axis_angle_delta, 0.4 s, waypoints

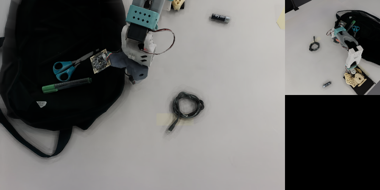R 229 -71 38, 24 -7 -97, 90 39 19, 48. Camera 380 -23 534, -20 -5 -98, -6 100 -4

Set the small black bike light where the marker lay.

position: 2.9 2.9 0.1; rotation: 0.68 -0.64 0.35 1.7; gripper: 0.3
